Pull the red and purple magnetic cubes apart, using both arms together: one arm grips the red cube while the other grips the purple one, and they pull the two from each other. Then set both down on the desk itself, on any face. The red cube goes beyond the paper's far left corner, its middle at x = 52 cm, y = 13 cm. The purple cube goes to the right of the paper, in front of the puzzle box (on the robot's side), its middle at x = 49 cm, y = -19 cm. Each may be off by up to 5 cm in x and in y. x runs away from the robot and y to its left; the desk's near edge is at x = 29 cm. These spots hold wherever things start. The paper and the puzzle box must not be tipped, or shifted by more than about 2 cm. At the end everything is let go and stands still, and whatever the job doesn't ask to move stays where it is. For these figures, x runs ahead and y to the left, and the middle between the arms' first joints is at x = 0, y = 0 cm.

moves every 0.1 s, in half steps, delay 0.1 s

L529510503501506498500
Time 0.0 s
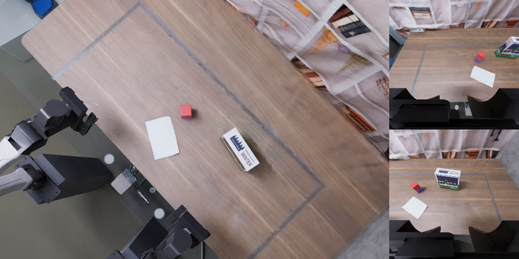C584 R500802209550570551570502428073 L413801297554568549567500426073

L556520505501512496500
L557522508501512496500
L572536509501516498500
L578542510499518497500
L591546508499522497500
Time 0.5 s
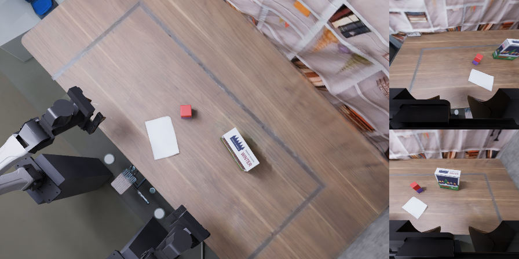C584 R500802209550570551570502428073 L422803299559565548563500423073

L574538504499520497500
L576534504501522496500
L582528505503524493500
L597534506503526493500
L577534501500522496500
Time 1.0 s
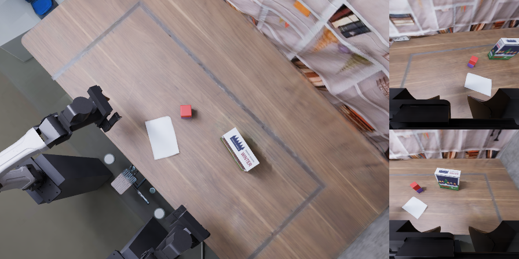C584 R500802209550570551570502428073 L436810301565563542554499416073

L577536501500524496500
L582534500502526494500
L595538504503530493500
L574538497501526496500
L575542495500526496500
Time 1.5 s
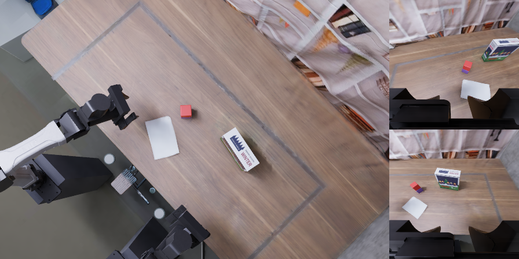C584 R500802209551570551570502428073 L449814302572560535545499411073

L579542495500528494500
L596544497503532493500
L574542493501528496500
L573546490501530496500
L570544491500532496500
